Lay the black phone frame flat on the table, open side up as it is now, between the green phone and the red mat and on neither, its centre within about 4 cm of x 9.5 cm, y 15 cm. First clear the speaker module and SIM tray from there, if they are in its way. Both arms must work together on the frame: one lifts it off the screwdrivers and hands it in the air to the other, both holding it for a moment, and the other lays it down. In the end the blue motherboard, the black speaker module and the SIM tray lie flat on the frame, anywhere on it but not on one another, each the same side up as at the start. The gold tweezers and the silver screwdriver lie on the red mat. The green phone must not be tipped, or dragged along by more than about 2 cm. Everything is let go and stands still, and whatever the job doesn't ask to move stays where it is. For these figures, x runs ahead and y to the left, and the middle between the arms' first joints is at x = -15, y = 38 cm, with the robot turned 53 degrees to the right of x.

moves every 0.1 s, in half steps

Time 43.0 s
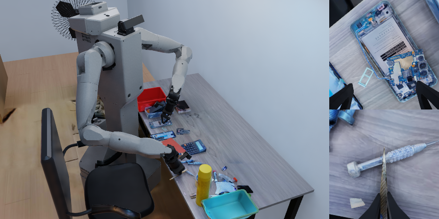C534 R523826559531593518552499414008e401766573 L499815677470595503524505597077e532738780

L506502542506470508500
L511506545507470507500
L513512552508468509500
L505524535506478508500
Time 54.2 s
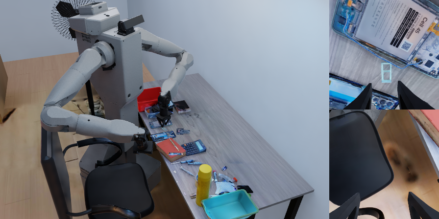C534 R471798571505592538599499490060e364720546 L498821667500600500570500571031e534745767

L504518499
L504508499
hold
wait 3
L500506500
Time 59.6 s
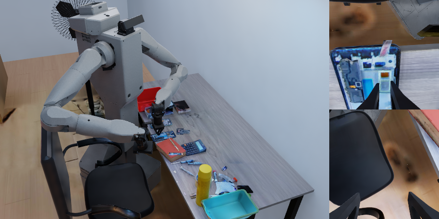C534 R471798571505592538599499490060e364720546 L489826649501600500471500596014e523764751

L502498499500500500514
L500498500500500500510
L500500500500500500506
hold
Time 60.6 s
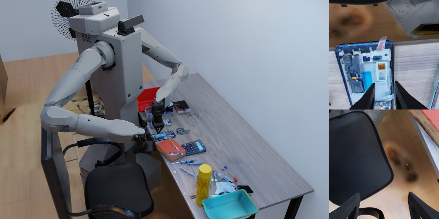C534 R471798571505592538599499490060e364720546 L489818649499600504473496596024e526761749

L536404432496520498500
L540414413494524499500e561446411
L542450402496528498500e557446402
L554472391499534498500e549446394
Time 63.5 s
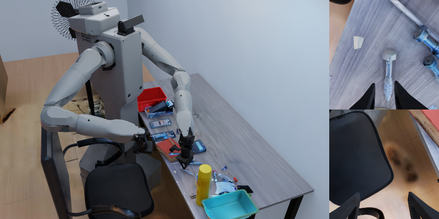C534 R471798571505592538599499490060e364720546 L530819565500600500564500577023e523737670

L505524518
L507530510
L499532503
L494530502
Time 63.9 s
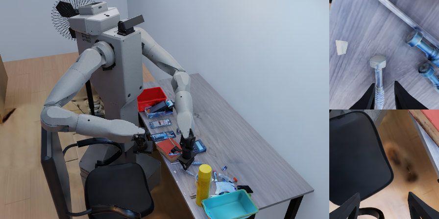C534 R471798571505592538599499490060e364720546 L531824567501600500564500576023e523738671

L492522498
L496516498e483516497
L499508498500500500477e487514499
L494508502501500502477
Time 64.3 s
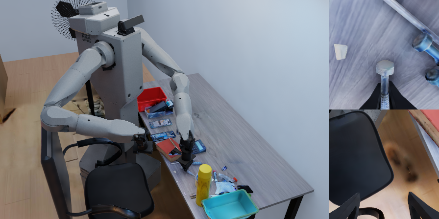C534 R471798571505592538599499490060e364720546 L531826566500600499565500576009e521740671

L495504503501500502491
L497502502500500500493
L498502501500500500493
L498502501500500500493
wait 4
L497484502
L496468505
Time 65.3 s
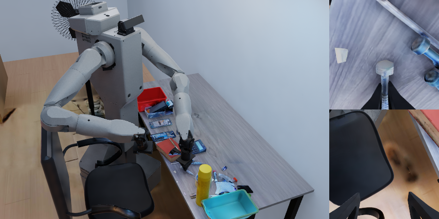C534 R471798571505592538599499490060e364720546 L529826567501600500565499576008e522740672

L491440516500502500493
L492420524500504500493
L489414534497506499493
L491414540
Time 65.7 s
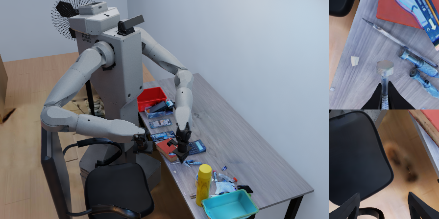C534 R471798571505592538599499490060e364720546 L525813573500600501568499573008e529738679

L477440559497506499493
L468460570498510501493
L462480583500510500493
L456494592500510500493
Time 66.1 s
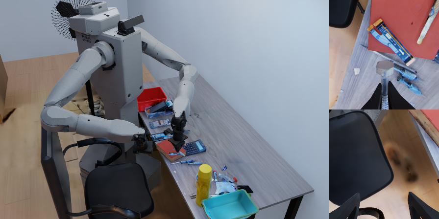C534 R471798571505592538599499490060e364720546 L518804586501600499572500569008e538737692

L448502602500512500493
L445502607500514500493
L448508605500514500493
L448516602500512500493
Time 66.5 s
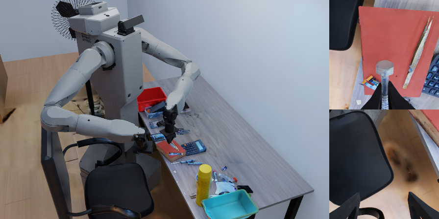C534 R471798571505592538599499490060e364720546 L505806606500600499579500562008e541740707

L465534574499508498493
L478546549e484540544
L495540518e480540523
L494532506
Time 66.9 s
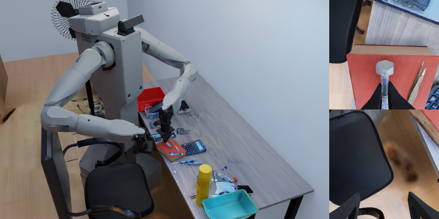C534 R471798571505592538599499490060e364720546 L500815616500600500580500560007e540746716

L500522500
L508512494
L510508493
L512502492e493508500
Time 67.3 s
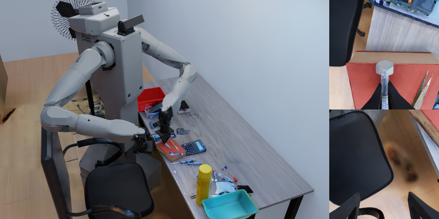C534 R471798571505592538599499490060e364720546 L499817616499600500581500559007e539747716

L513500491e496508501
L513502494
L513502494
L513500494
L513500494
L511500495
L513496494
L513490491
L517492489
L514496488
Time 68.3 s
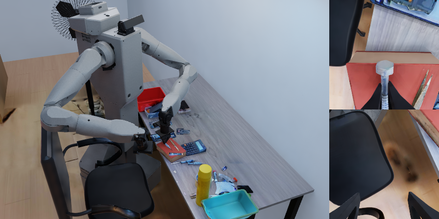C534 R471798571505592538599499490060e364720546 L500817616499600500581500559007e538748716

L514500488
L513504491
L513504494
L511502495
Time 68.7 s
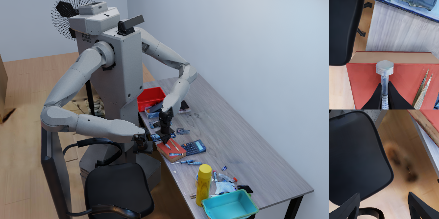C534 R471798571505592538599499490060e364720546 L500817615499600500581501559007e538748716

L511502495
L514500495
L512500497
L512500497
L511502495
L511500495
L506500498501500497514
L499502503501500497513
L500498500499500498511
L497492499
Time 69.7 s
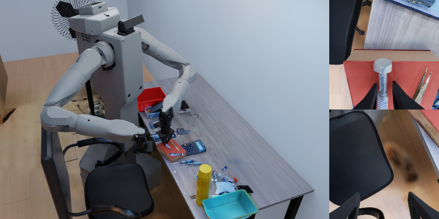C534 R471798571505592538599499490060e364720546 L501817615500600500581500559019e538748716

L500482500
L497470499
L500464500
L504460499
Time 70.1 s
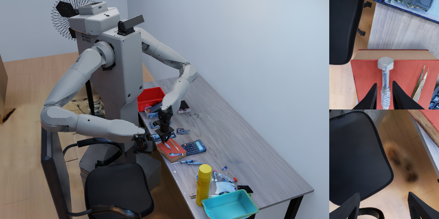C534 R471798571505592538599499490060e364720546 L500813615500600500581500558019e539746716

L519444504
L530428509
L561434515499500498514
L585450522499500498514
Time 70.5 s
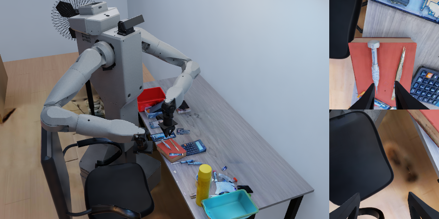C534 R471798571505592538599499490060e364720546 L507801616500600499581500558028e543740719

L600476534502498499526e538444549
L608492538502498499520e534446554
L595494530502498499520
L574490520499498498511
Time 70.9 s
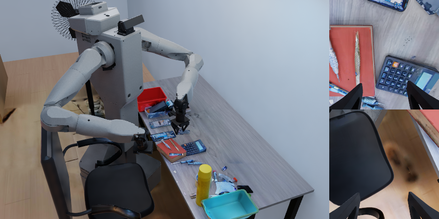C534 R471798571505592538599499490060e364720546 L526799623501600500581499559057e549732727

L537496511500498500506
L509496503
L497496499
L496496498
L496498498
L494498499
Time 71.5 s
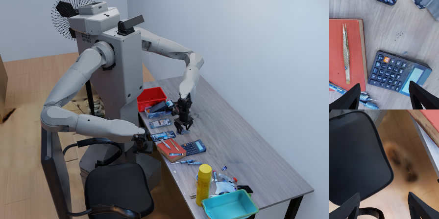C534 R471798571505592538599499490060e364720546 L529799623501600500580499560060e549731729

L497498499
hold
hold
hold
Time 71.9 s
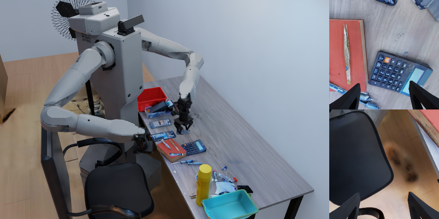C534 R471798571505592538599499490060e364720546 L529799623501600500580499560060e549731729

hold
hold
hold
hold
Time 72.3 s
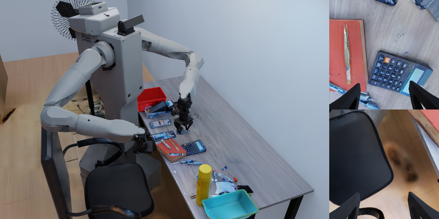C534 R471798571505592538599499490060e364720546 L529799623501600500580499560060e549731729

hold
hold
hold
hold
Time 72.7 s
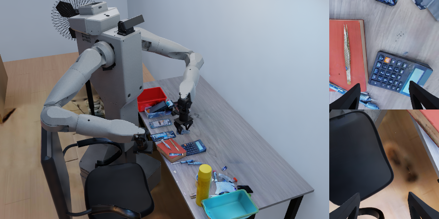C534 R471798571505592538599499490060e364720546 L529799623501600500580499560060e549731729

done
